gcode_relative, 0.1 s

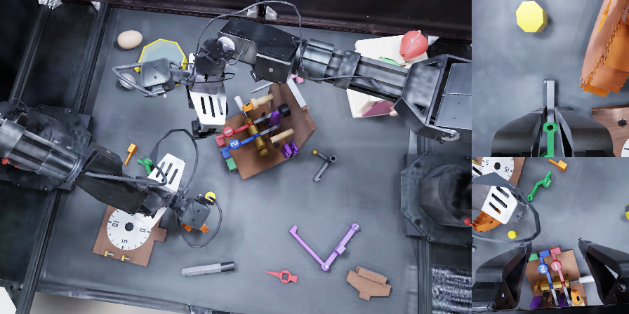R 71 100 141, -28 36 -89, 94 29 -18, 67. L -50 154 14, 21 -5 -98, -92 34 -21, 7. Camera -128 -18 718, 23 4 -97, 13 -99 -1

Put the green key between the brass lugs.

T1 G91 G1 X0.0 Y0.0 Z0.0 A0.0 B0.0 C0.0 S67.4
T2 G91 G1 X1.8 Y0.4 Z0.3 A0.2 B-0.2 C0.2 S0.0
